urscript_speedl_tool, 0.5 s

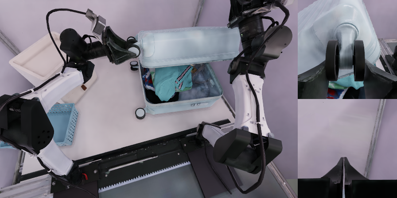R 274 196 504, -26 -58 77, 97 -15 21, 0. L -65 354 451, 97 -15 16, 16 -3 -99, 44. Camera 720, 0 85 53, 100 0 0

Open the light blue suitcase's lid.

speedl(in_tool([0.000, 0.000, 0.000, 0.00, 0.00, 0.00]), a=5) # right
rq_move(255) # right
speedl(in_tool([0.069, -0.094, 0.026, 0.05, 0.19, -0.02]), a=5) # left
rq_move(241) # left
